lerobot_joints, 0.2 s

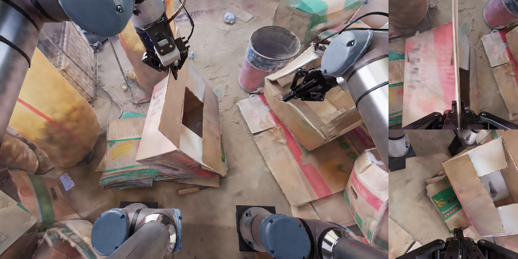R joints -97 -82 -103 -88 121 21, 414 -295 505, 0 51 -86, 47 76 45, 0. L joints -89 -82 -89 -98 79 184, 436 80 576, 0 -19 -98, -3 -98 19, 5. Camera 82 0 945, 42 3 -91, 3 -100 -1
{"right_j1.pos": -96.5, "right_j2.pos": -81.9, "right_j3.pos": -103.5, "right_j4.pos": -88.3, "right_j5.pos": 120.7, "right_j6.pos": 21.1, "right_grip.pos": 0, "left_j1.pos": -88.6, "left_j2.pos": -82.4, "left_j3.pos": -89.1, "left_j4.pos": -98.5, "left_j5.pos": 79.0, "left_j6.pos": 183.9, "left_grip.pos": 5}

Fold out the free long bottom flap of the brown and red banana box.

{"right_j1.pos": -96.5, "right_j2.pos": -81.9, "right_j3.pos": -103.5, "right_j4.pos": -88.3, "right_j5.pos": 120.7, "right_j6.pos": 21.1, "right_grip.pos": 0, "left_j1.pos": -88.7, "left_j2.pos": -82.1, "left_j3.pos": -89.8, "left_j4.pos": -97.8, "left_j5.pos": 79.0, "left_j6.pos": 183.8, "left_grip.pos": 0}
